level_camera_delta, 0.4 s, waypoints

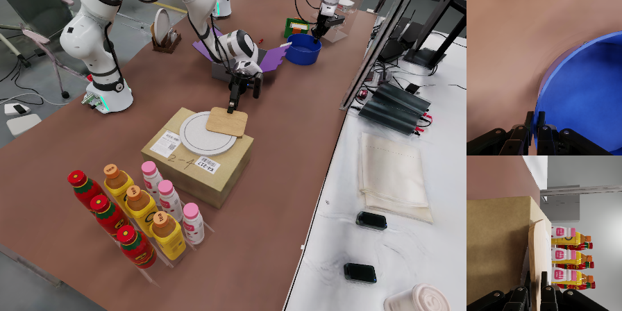R 28 674 704, -21 18 -96, -3 -98 -17, 13. L 541 770 1434, -1 100 -1, -88 -1 -48, 5. Camera 841, 5 80 59, 100 -6 0

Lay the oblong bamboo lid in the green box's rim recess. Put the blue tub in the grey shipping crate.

R500499501500500500487 L504501497501500500495
